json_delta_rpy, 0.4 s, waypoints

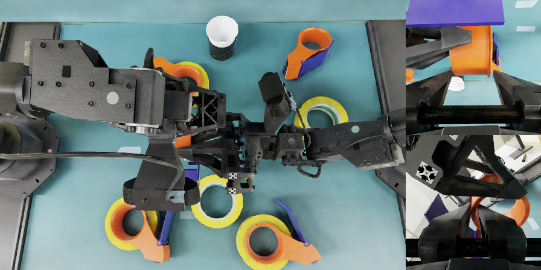R -36 40 244, -3 100 1, 80 3 -60, 6. L 22 56 257, 29 0 -96, 0 100 0, 60. Camera -135 -4 679, 28 4 -96, 1 -100 -4

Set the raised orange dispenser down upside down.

{"right": {"position": {"x": 3.8, "y": -1.2, "z": 2.0}, "rotation": {"roll": 0.2, "pitch": 0.6, "yaw": -0.4}, "grip": 0.00}, "left": {"position": {"x": -10.6, "y": 9.1, "z": 33.7}, "rotation": {"roll": 0.1, "pitch": 0.2, "yaw": 0.2}}}
